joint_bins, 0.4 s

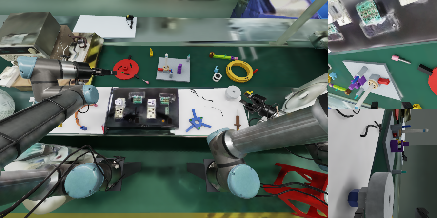R joints 15 -70 129 -87 -28 -65, 429 -487 80, 75 63 -22, 17 15 97, 61. L joints 92 -89 130 -164 -132 6, 497 274 225, 43 -66 -62, 44 75 -49, 30. Camera 76 1 753, 38 0 -93, 1 -100 0

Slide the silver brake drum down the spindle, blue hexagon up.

134 130 130 118 133 134 177 128 128 128 128 128 128 91
